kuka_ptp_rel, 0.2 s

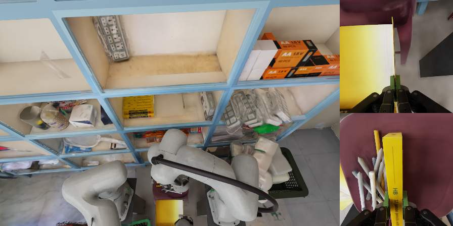R joints 75 63 -9 -134 -28 192 5, 118 8 -367, 0 -10 -99, 100 6 -1, 22. L joints 23 -95 -153 -92 -25 151 -126, -116 -93 -469, 59 3 -81, 3 -100 -1, 3. Camera -128 -15 984, 53 3 -85, 3 -100 -1

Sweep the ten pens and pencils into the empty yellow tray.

R: PTP_REL {A1 0.04, A2 0.14, A3 -0.05, A4 0.03, A5 -0.01, A6 0.11, A7 0.01}
R: GRIP(0.2)
L: GRIP(0.4)
